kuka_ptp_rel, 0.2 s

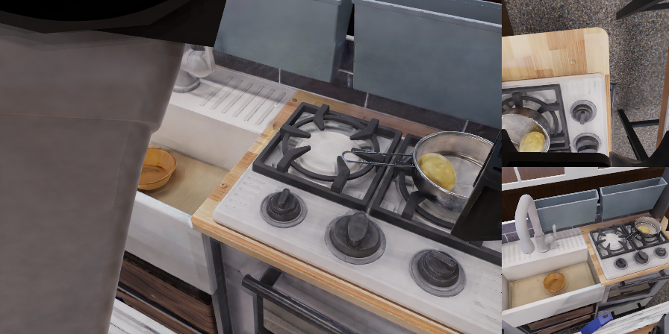R joints -41 110 95 -76 0 55, 273 -192 104, -1 1 -100, -99 10 1, 55. Camera 11 -155 351, 61 37 -70, 50 -87 -3

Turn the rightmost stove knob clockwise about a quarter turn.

PTP_REL {A1 0.08, A2 0.38, A3 0.59, A4 -0.56, A5 0.46, A6 -0.05}
GRIP(54.6)
